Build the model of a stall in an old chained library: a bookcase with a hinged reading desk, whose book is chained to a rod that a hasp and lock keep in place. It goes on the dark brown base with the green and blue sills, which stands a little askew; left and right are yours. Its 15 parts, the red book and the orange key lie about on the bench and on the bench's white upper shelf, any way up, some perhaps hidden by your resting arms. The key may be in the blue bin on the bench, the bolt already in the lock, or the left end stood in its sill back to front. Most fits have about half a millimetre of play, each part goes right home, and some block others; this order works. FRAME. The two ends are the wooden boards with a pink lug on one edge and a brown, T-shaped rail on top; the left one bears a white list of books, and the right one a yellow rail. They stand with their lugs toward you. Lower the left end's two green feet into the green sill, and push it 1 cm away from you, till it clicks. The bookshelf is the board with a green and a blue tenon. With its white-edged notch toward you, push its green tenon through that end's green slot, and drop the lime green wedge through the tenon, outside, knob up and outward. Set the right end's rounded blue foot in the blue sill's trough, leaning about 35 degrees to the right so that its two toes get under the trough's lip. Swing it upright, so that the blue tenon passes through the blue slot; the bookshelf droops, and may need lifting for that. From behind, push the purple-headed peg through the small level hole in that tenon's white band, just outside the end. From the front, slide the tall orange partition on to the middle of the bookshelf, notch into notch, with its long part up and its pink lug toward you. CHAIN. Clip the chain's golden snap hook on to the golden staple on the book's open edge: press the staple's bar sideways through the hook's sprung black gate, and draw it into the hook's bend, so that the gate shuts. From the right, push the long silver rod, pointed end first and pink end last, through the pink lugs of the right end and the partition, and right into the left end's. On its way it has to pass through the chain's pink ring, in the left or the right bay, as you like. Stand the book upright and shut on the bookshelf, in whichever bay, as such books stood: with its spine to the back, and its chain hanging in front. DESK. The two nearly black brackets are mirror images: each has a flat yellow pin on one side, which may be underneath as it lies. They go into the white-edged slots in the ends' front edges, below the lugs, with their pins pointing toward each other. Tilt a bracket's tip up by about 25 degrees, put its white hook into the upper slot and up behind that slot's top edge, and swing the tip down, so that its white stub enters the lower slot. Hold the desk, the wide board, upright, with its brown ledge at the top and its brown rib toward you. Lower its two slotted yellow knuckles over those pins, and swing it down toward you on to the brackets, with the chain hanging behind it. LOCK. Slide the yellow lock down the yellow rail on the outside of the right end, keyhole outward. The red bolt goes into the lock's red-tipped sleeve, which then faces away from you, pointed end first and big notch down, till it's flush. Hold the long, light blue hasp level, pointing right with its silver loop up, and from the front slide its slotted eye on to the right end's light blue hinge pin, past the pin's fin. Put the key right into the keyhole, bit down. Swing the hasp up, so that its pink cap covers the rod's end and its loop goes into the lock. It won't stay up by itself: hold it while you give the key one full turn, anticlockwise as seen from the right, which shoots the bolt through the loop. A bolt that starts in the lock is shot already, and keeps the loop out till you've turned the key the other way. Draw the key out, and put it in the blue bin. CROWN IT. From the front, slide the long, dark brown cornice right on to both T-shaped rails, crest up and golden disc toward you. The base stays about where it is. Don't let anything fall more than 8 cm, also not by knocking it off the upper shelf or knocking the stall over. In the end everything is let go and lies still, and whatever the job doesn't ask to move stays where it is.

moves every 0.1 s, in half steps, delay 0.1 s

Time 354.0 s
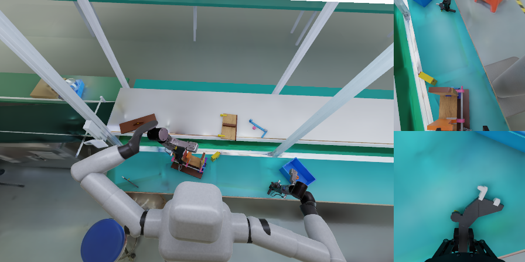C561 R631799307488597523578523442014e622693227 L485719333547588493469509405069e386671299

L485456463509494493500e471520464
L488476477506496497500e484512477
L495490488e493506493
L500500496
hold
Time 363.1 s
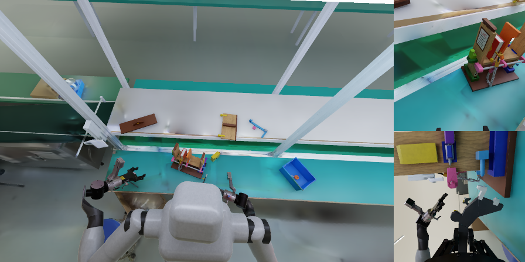C561 R507779310408503539501600493015e582742214 L412761325559562552575482437069e391718213

R478496500e493508509
R496500500
hold
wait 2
R489502511e499508512
R471502533e497518534
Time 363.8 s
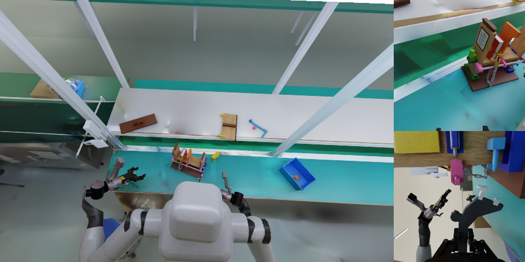C561 R502778310407501536499600495015e580744216 L412761325559562552575482437069e391718213

R465498539e497520540
R480496522e498512524
R495498506
hold
hold
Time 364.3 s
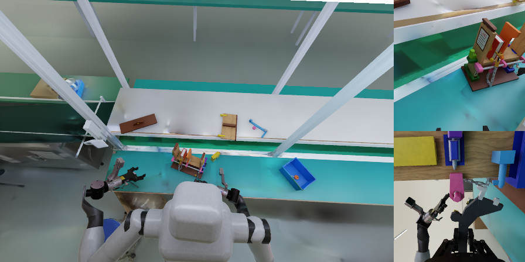C561 R497778315407500536499600495015e579746221 L412761325559562552575482437069e391718213

hold
R502500504
R503502506
R503502506
R503500506
R503500506e517498511
R503500506e519496512
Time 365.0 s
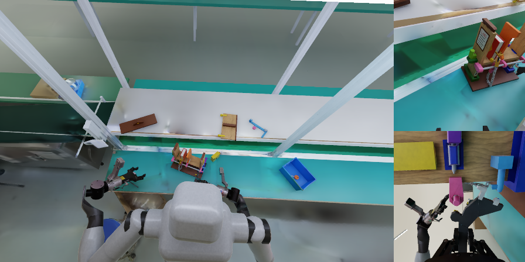C561 R498778316407500537498600495015e580747222 L412761325559562552575482437069e391718213

R502504502
R502502504
R503500506
R502500504
R504500504
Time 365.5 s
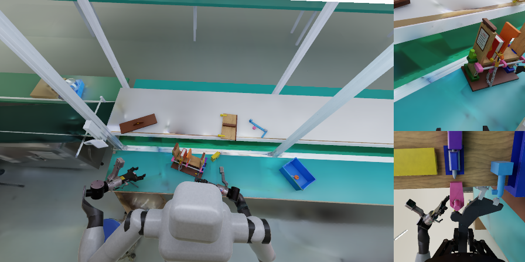C561 R498778318407500536498600495015e582747224 L412761325559562552575482437069e391718213

R505502506e515496509
R505502506e517496511
R505502506
R505502508
R505502508
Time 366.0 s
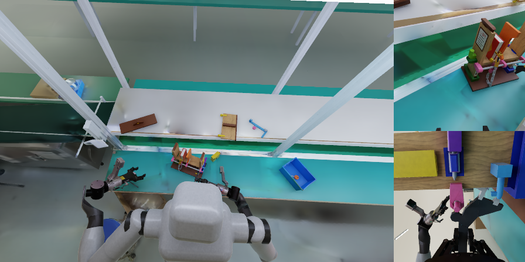C561 R498778318407500536498600495015e583746225 L412761325559562552575482437069e391718213

R505502508
R505502508
R505502508
R507502507
R507502507
R505500508
R505500508
R507500507
R507500507
R505500508
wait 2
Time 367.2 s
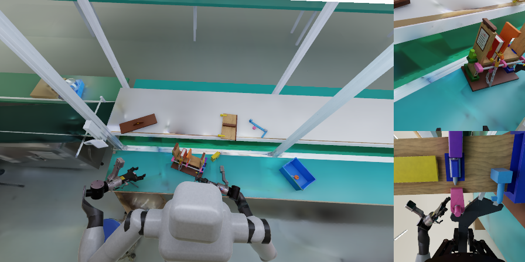C561 R499778319407500536499600495015e584747226 L412761325559562552575482437069e391718213

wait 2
R502500504
R505500512
R505498510
R503494506
R500500500508500497490
R498506498516500495490
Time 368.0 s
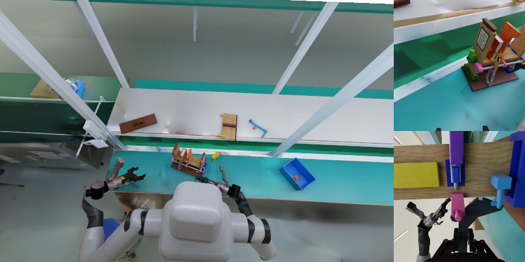C561 R500777321407500537499600496015e584747227 L412761325559562552575482437069e391718213

R498512496518500494490
R498512496516500495490
R498508496508500495490
R498506496508500495490
R498508496514500495490
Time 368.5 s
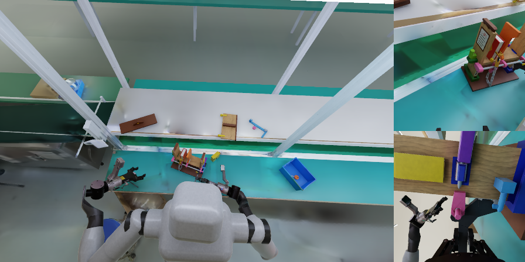C561 R500779321407500537504600509015e585747228 L412761325559562552575482437069e391718213

R498508496512498497490
R498508498508498497490
R498506500510500495490
R498506498510500495490
R498506496508498497490
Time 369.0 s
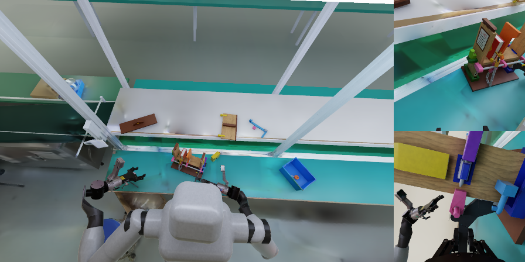C561 R500781321407500537508598519015e585746229 L412761325559562552575482437069e391718213

R498506496508498497490
R498506498508500495490
R498506498508500495490
R498506498510500497490
R500504498506500499490
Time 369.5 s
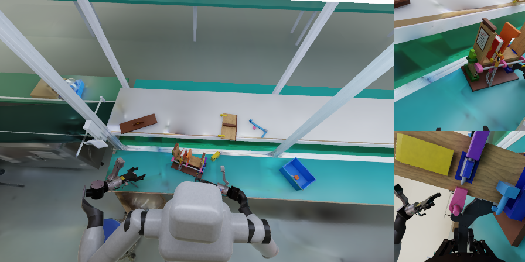C561 R499783320407500537511596526015e586746229 L412761325559562552575482437069e391718213

R500504500506498497490
R498506500508498495490
R498506500508500495490
R500506500510500497490
R500504500506500499490
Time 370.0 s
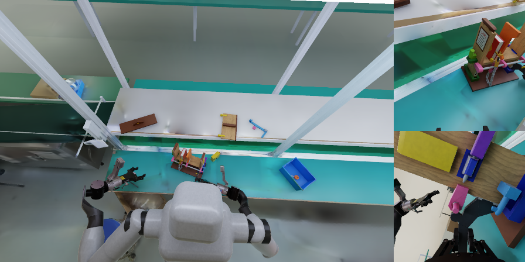C561 R499784320407500537513594533015e586747230 L412761325559562552575482437069e391718213

hold
hold
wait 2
R500500500500500500520
R500500500500500500520
R500500500500500500515
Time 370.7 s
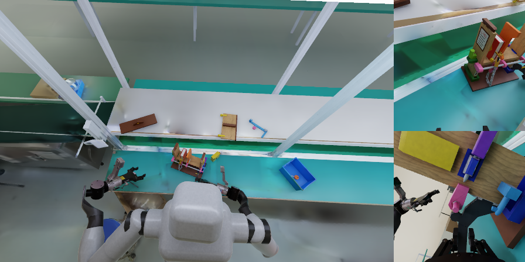C561 R499784320407500537513593534023e586747230 L412761325559562552575482437069e391718213

hold
hold
hold
R521500490e513492493
R562500475e534474481
R574502470e540468478
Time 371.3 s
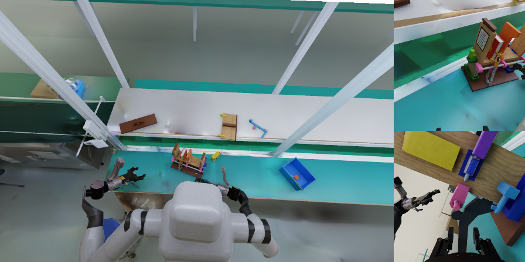C561 R503784319407499537513593535032e587746230 L412761325559562552575482437069e391718213

R541504482e523482488
R509502493
hold
hold
hold
L500500500500500500460
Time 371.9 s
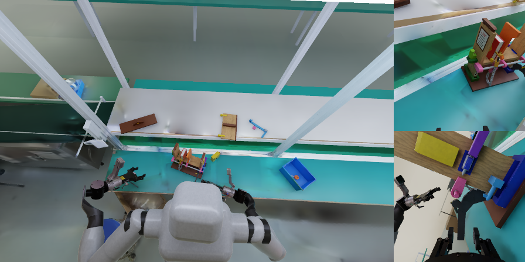C561 R510784316407500537514593534032e592742227 L412761325559562552575482437069e391718213

L500500500500500500460
L500500500500500500471
L500500500500500500489
hold
hold
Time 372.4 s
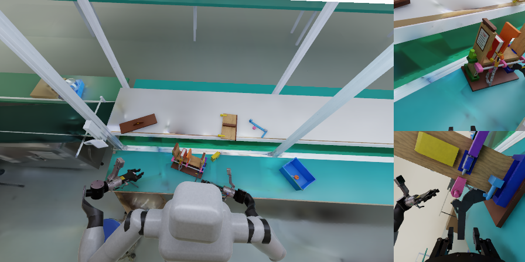C561 R510784316407500537513593534032e592742227 L412761325559562552575482437028e391718213

hold
L498504500502498500500e504500496
L494512505504492502500e509502491
L491524507505486506500e517502482
L489532509509482507500e522502476
L483536510511476507500e529502469
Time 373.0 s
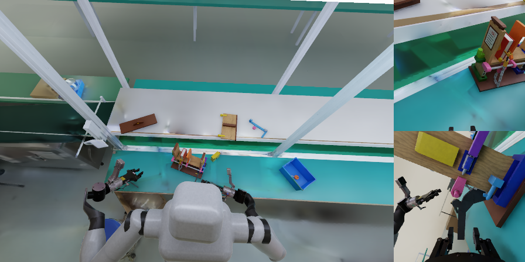C561 R510784316407500537513593534032e592742227 L410765327552561559581487442028e394718210

L476538506513470507500e535500465
L474534504515466507500e541498462
L472532498513464507500e543496462
L467524495513462507500e543494464
L465518489512460505500e545492466
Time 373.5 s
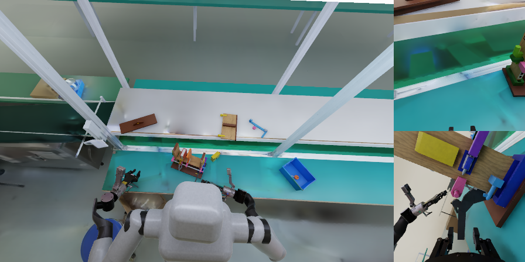C561 R510784316407500537513593534032e592742227 L401773329525555579595501469028e403718202

L464514483512462503500e543492468
L466510479510466503500e540492472
L472506478506470503500e532492479
L480502482504478502500e525492484
L491500489504488500500e515496491
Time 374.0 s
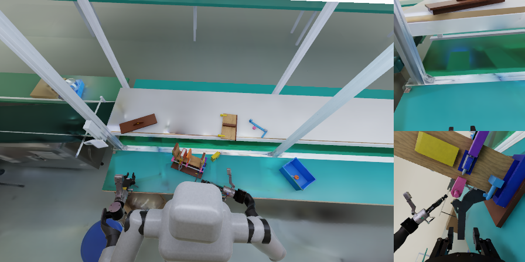C561 R510784316407500537513593534032e592742227 L391775325496548588600507501028e412716195

L498502496e506498495
hold
hold
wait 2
L498500500500498500500e500500500
L492502503502492502500e504506502
